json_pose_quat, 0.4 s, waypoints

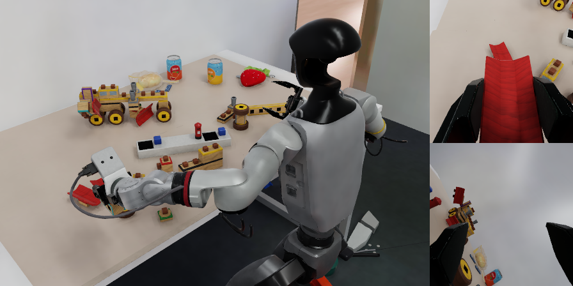R 283 -144 161, 58 71 39, 4 -51 86, 78. L 228 432 150, 90 -4 -43, 0 -100 9, 44. Camera -525 738 754, 65 -54 -54, -64 -77 -1
{"right": {"position": [0.283, -0.144, 0.161], "rotation": [0.138, 0.275, 0.477, 0.823], "gripper": 0.078}, "left": {"position": [0.228, 0.432, 0.150], "rotation": [0.040, 0.846, 0.024, 0.532], "gripper": 0.044}}

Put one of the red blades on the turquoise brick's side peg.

{"right": {"position": [0.283, -0.145, 0.161]}, "left": {"position": [0.211, 0.493, 0.087], "rotation": [-0.036, 0.859, 0.060, 0.507], "gripper": 0.030}}
